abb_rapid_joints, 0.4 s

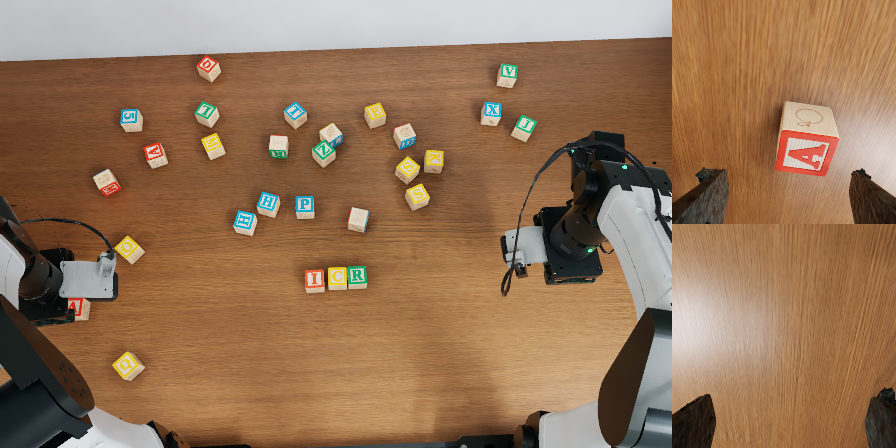R joints -11 94 65 -62 0 -102, 273 -302 102, -2 0 -100, 100 1 -2, 58. L joints 34 102 64 -47 -5 117, 258 443 54, 1 11 -99, -99 -13 -2, 62. Camera 24 20 910, 37 -1 -93, -4 -100 -1
T_ROB_R: MoveAbsJ [-11.3,94.2,65.1,-61.9,0.1,-101.9], vmax, fine, tool0;
T_ROB_R: g_MoveTo 57.7;
T_ROB_L: MoveAbsJ [33.8,102.1,63.9,-47.3,-4.9,117.4], vmax, fine, tool0;
T_ROB_L: g_MoveTo 61.9;

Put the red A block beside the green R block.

T_ROB_R: g_MoveTo 58.4;
T_ROB_L: MoveAbsJ [34.2,105.7,60.4,-42.5,-4.7,117.8], vmax, fine, tool0;
T_ROB_L: g_MoveTo 61.5;
